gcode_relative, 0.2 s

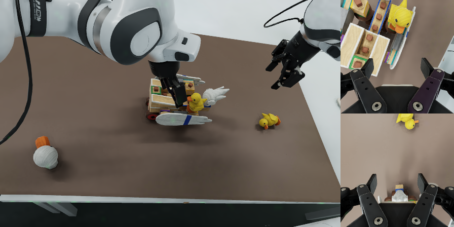R 471 -405 230, 1 10 -99, -100 2 0, 72. L 391 -88 195, -7 -31 -95, -89 -41 20, 84. Camera 8 11 714, 52 -15 -84, -2 -99 16

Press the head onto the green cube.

T1 G91 G1 X0.0 Y0.0 Z0.0 A0.0 B0.0 C0.0 S72.1
T2 G91 G1 X-16.1 Y52.7 Z0.3 A2.9 B10.1 C13.6 S83.8
